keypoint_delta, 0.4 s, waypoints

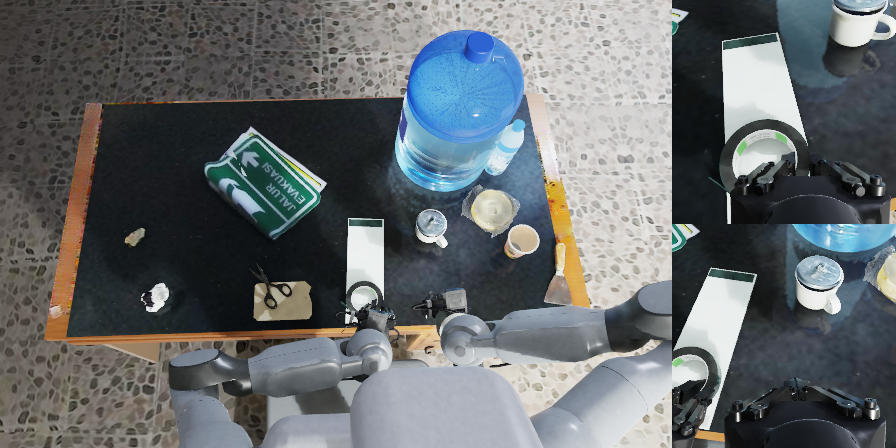R 232 1283 311, -6 86 51, 99 -2 15, 0. L 111 1362 309, 14 79 60, 97 0 -23, 16. Camera 1381, 0 93 36, 100 0 0

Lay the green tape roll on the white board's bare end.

R500500500 L500501501521500494479500504
